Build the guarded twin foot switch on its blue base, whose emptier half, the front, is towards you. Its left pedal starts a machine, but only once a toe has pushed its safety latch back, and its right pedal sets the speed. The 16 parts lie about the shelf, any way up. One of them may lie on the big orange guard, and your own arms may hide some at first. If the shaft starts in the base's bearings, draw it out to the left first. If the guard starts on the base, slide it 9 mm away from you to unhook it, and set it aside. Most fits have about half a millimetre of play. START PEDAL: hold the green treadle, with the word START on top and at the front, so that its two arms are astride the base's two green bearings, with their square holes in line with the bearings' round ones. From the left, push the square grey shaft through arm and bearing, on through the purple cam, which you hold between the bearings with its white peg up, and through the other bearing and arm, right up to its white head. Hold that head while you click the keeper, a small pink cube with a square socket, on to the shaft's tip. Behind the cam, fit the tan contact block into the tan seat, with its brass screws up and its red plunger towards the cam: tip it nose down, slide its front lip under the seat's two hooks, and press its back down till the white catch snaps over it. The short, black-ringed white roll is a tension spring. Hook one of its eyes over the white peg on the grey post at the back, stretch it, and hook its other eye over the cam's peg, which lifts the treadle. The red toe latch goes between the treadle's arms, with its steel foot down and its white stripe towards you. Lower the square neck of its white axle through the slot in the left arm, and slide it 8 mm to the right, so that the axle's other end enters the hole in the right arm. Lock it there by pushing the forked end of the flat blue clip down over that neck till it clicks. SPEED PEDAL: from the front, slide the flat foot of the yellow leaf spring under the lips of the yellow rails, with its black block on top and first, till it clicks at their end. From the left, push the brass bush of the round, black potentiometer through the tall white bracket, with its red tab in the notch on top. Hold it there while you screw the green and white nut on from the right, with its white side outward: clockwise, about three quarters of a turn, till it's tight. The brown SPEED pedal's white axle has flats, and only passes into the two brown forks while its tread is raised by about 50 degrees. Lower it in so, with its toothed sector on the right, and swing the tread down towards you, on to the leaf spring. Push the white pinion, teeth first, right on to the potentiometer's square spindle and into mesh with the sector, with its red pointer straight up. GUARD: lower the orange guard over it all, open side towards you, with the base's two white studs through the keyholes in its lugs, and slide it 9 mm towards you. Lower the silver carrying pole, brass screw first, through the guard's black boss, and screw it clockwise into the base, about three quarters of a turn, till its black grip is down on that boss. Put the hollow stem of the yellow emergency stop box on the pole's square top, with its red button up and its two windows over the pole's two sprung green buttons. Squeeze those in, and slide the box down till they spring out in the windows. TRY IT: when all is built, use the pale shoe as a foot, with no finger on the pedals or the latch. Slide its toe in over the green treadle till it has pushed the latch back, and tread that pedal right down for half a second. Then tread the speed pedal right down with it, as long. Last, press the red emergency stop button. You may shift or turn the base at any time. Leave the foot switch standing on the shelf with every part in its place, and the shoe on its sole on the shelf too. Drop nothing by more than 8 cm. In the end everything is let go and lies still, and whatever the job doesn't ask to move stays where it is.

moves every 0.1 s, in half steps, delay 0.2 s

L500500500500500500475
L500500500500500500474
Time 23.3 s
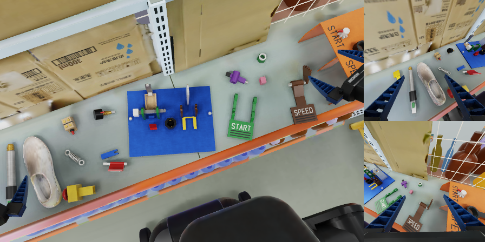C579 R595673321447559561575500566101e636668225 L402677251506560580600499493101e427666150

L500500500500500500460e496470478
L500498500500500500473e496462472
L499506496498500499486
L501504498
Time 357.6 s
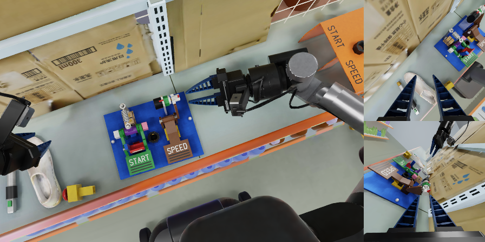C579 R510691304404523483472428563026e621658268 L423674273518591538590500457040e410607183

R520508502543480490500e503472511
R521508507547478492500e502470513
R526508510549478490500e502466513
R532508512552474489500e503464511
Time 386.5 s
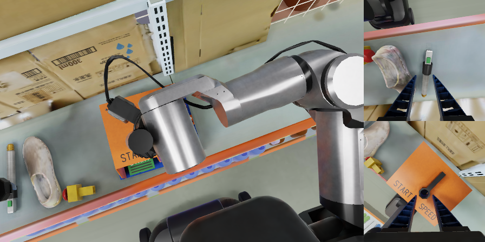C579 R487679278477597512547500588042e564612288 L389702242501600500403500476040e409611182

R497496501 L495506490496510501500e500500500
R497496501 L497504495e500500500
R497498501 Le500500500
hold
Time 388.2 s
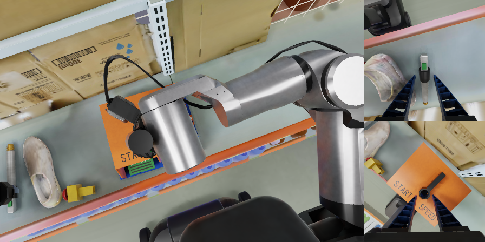C579 R487679278477596512547500588042e564612288 L388707240500600498401500485045e409612183

L500514500
L500512500
L501510498
L501510498
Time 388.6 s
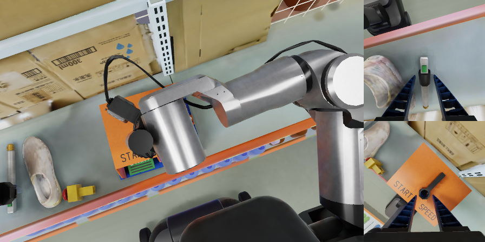C579 R487679278477596512547500588042e564612288 L388710240501600498401500485045e408613184

L500508500
L500506500500500500460
L500502500500500500460
L501502498500500500468
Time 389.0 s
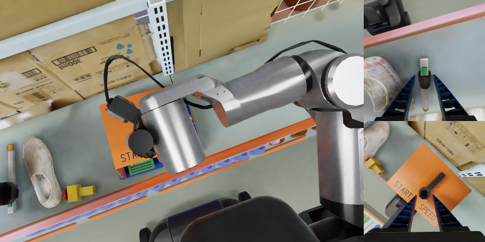C579 R487679278477596512547500588042e564612288 L388711240501600498401500485032e408613184

L501500498500500500473
L501500498500500500473
L501500498500500500473
L501488498
L501476498
L499478504
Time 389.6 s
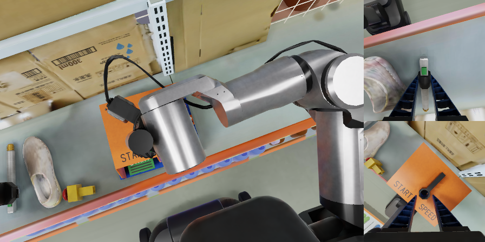C579 R487679278477596512547500588042e564612288 L388711239501600497401500485028e408613184

L500488508
L501496504
L501496504
L501496504
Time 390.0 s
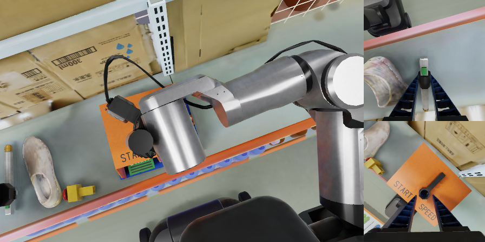C579 R487679278477596512547500588042e564612288 L388709239500600497401500485028e408612183

L501496504
L501496504
L501496504
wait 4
R501498498499498502500e502502501
R500496494495492503500e509512505
R500496487490486505500e516528509
R503496482485482508500e525542514
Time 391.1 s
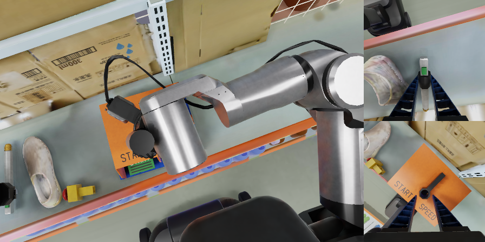C579 R487678278476596512545501589042e565612288 L388708240500600498401500485028e409612183

R508490482482478511500e533554515
R511484485481476515500e542562513
R515480492481474521500e551570512
R522478503484474524500e561576506
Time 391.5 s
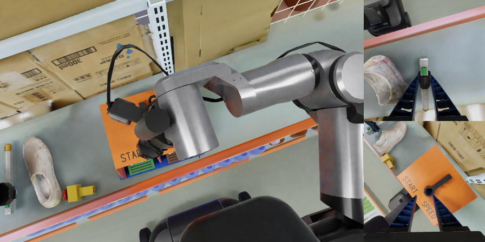C579 R487675275468595499530512595042e570620290 L388708240500600498401500485028e409612183

R533478515487476527500e567580500
R542478526491478529500e572580491
R553482538495482528500e576578484
R563486545499484529500e577574474
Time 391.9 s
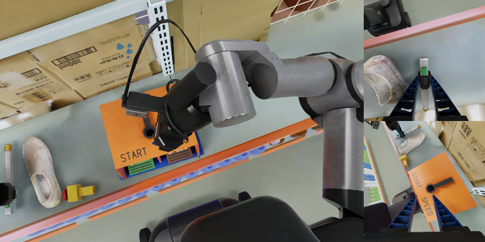C579 R492670276453587483507523597042e582635291 L388708240500600498401500485028e409612183

R573492548504488528500e580568466
R579498550509492524500e580560460
R582504547513494519500e572550458
R583506543514496517500e566542456
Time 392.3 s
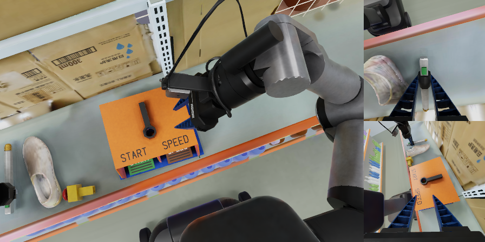C579 R507666287438575479489517598042e599649285 L388708240500600498401500485028e409612183

R579508535513496512500e560534456
R573510529512498508500e552524460
R560508521513500506500e542516465
R546508512510500503500e532512472
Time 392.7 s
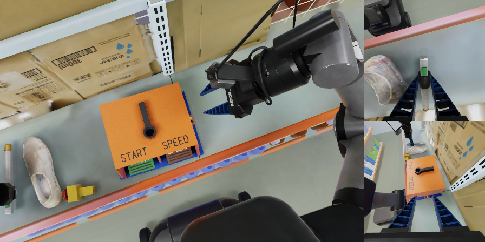C579 R522666294431571485484505599042e610656278 L388708240500600498401500485028e409612183

R528508505e517506485
R512506502e506502494
R504504499
hold
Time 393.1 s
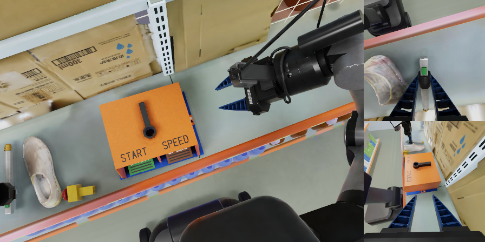C579 R528667296430570488484500599042e615658274 L388708240500600498401500485028e409612183

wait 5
L496488501499496497490e499500502
L492458500499488491490e501498498
L490424499501480484490e502494494
L497402501505478477490e504492489
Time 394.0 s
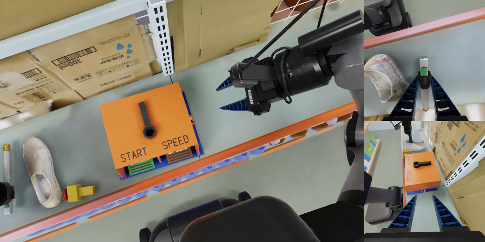C579 R528667296430570488483500599042e615658273 L388704240504600497402503481028e409612183

L503402503510482476490e503492490
L505432504507488483490e502496492
L500472500502494492490e501498496
L501496498
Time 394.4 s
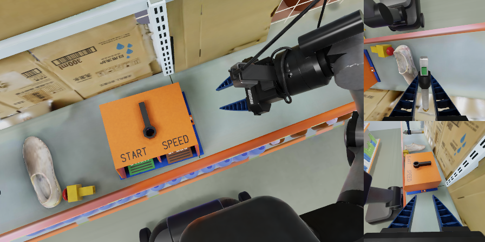C579 R528667296430570488483500599042e615658273 L388688240518598502406518471028e409610182

hold
hold
hold
L508502507e500500500
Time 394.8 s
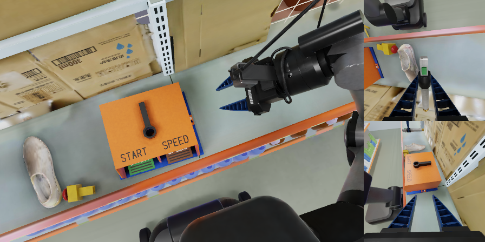C579 R528667296430570488483500599042e615658273 L388686240520598503407520469028e409610181

L529502522504496493490e499500504
L557500545507490483490e500502508
L585496562508484475490e498502514
L613490575508480467490e498504518
L634480580507476458490e498504518
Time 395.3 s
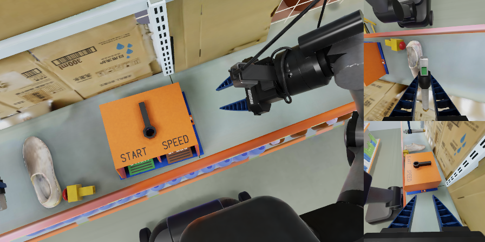C579 R528667296430570488483500599042e615658273 L399685248530595509413531463028e409611183

L649470580502472453490e499504523
L659458575496470446490e499504525
L668446567489468440490e500504527
L665436556482468438490e500506527
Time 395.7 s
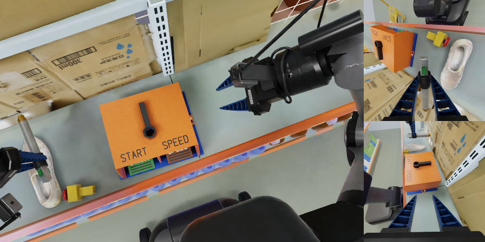C579 R528667296430570488483500599042e615658273 L425680263554582519434555449028e409611187

L658428543472470437490e500506527
L648422536465474437490e501506530
L634424527460478439490e501506530
L617426520459480445490e502504526
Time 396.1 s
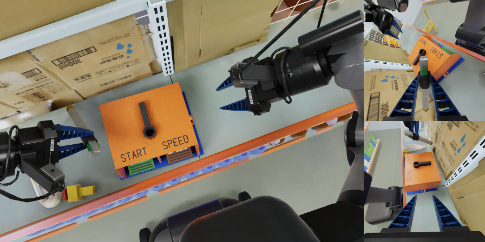C579 R528667296430570488483500599042e615658273 L458666274580554525478565427028e409612192

L596434513459484451490e502502521
L579442510461488458490e502502520
L561454506465490466490e502502515
L542466505472494475490e501502511
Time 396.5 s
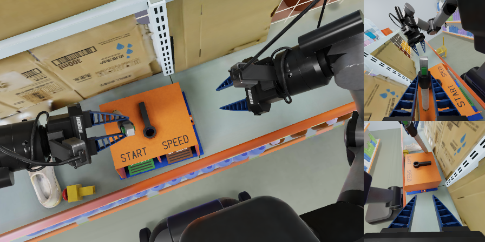C579 R528667296430570488483500599042e615658273 L483649278594525525515538409028e409613198

L525480501484498484490e501502509
L510492501495500494490e501500503
L504500499
hold
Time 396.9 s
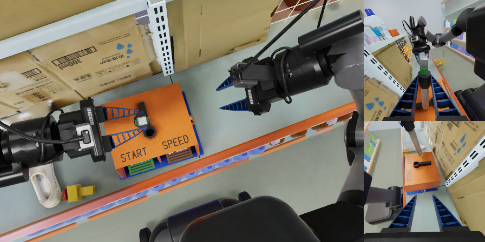C579 R528667296430570488483500599042e615658273 L488644279595516525521524405028e409614200

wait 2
L503500499492498491490e500504500
L504498499479494474490e497512501
L500502500468490463490e497520503
L498506499472492468490e497516503
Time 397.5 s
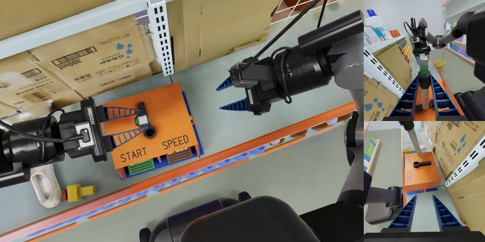C579 R528667296430570488483500599042e615658273 L489643279596510527525516404028e409614200

L496506499486496485490e497508501
hold
hold
hold
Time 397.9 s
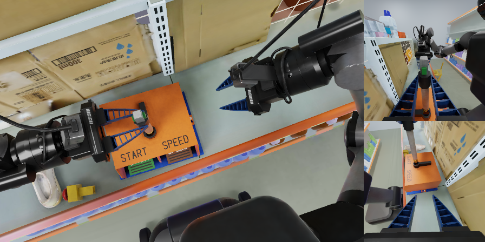C579 R528667296430570488483500599042e615658273 L489644279595500530530501405028e409616200

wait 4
L500500500501500503490
L500502500
L502506501
L502510501
L502514501
L500514500
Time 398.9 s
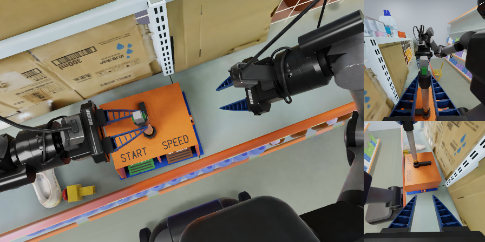C579 R528667296430570488483500599042e615658273 L488645279596500530530501404028e409617200

L500512500
L499512502
L500512500
L500512500
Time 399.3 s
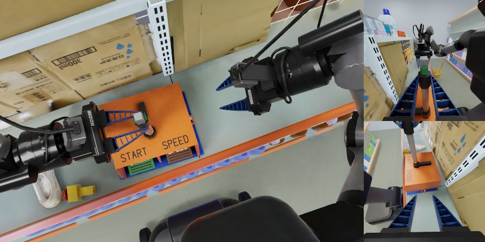C579 R528667296430570488483500599042e615658273 L489646279596500530530501404028e409617201

L500512500
L502512501
L500512500
L499512502
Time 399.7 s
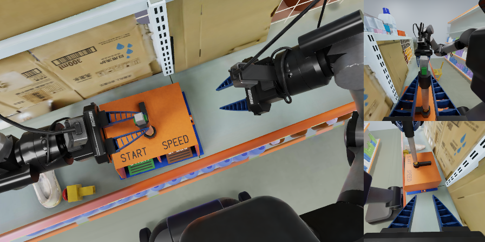C579 R528667296430570488483500599042e615658273 L489648279596501530530501404028e409618201

L499512502
L500510500
L500508500
L500506500
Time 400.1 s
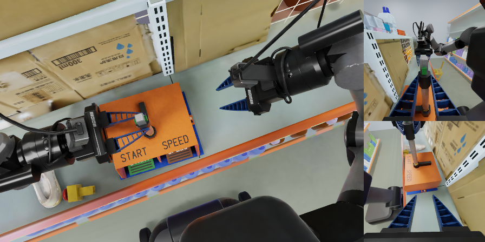C579 R528667296430570488483500599042e615658273 L489650279596501530530501404028e409619202

hold
hold
L500516500
L500526500
L500532500
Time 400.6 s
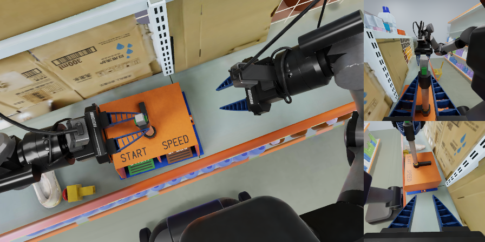C579 R528667296430570488483500599042e615658273 L488651279596501530530501404028e409620202

L500530500
L500524500
L500524500
L500528500
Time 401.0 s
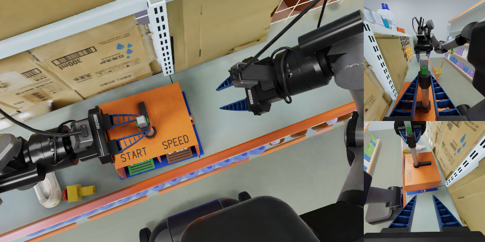C579 R528667296430570488483500599042e615658273 L488657279595501530530501405028e409622204

L500532500
L500530500
L500524500
L500522500
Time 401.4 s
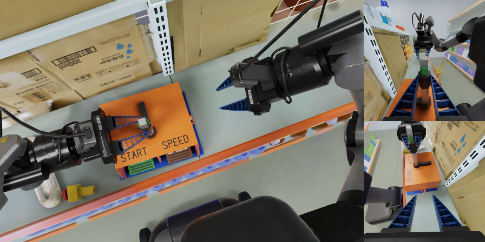C579 R528667296430570488483500599042e615658273 L488662279596501530530501404028e409624205

L500522500
L500522500
L501518498
L501516498
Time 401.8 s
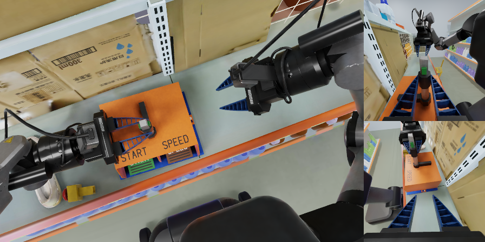C579 R528667296430570488483500599042e615658273 L488666279595501530530501405028e409627206

L500516500
L500514500
L502512501
L502510501
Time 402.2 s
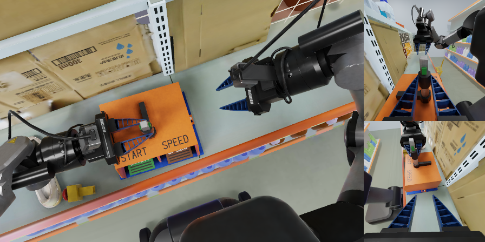C579 R528667296430570488483500599042e615658273 L488669279595501530530501405028e409628207

L501510498
L501510498
L500510500
L500510500
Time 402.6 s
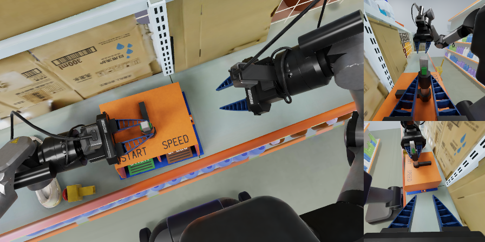C579 R528667296430570488483500599042e615658273 L488671279595501530530501405028e409629208

L500510500
L501510498
L501510498
L501510498
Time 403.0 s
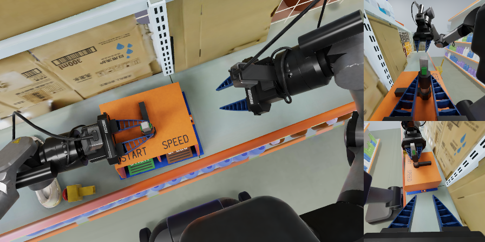C579 R528667296430570488483500599042e615658273 L488673279595501530530501405028e409631209

L500510500
L500510500
L500508500
L500504500
